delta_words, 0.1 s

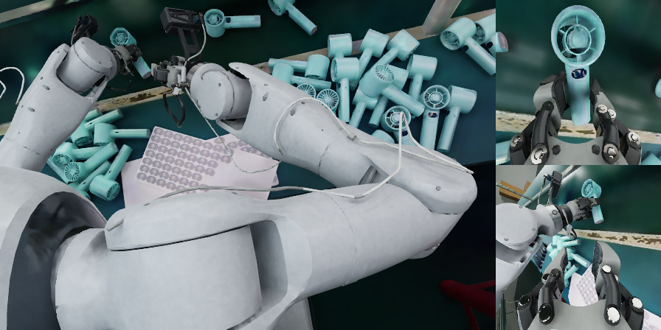R -300 605 359, -75 42 52, 62 71 32, 37. L -458 747 489, -4 81 58, 84 -28 46, 31. Camera 800, -18 96 22, 98 18 0

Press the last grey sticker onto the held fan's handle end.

R right 10 down 1 near 2 tipaway 0 open 1 L left 1 down 5 away 2 tipaway 0 close 21
